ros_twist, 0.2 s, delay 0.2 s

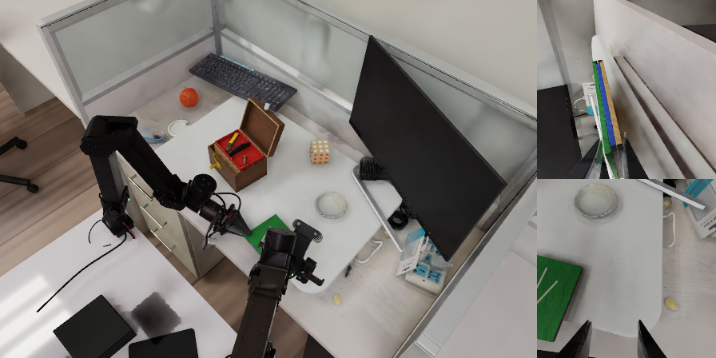R 240 -216 131, 69 10 -71, 14 -99 -1, 36. L 227 -29 36, 31 -87 -39, -13 37 -92, 19. Camera -150 -491 1063, 43 43 -79, 71 -70 0

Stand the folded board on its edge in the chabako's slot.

right_twist: {linear: {x: 0.000, y: 0.000, z: 0.000}, angular: {x: 0.00, y: 0.00, z: 0.00}}
right_gripper: {position: 0.036}
left_twist: {linear: {x: 0.006, y: -0.020, z: 0.037}, angular: {x: 0.00, y: 0.00, z: 0.00}}
left_gripper: {position: 0.016}
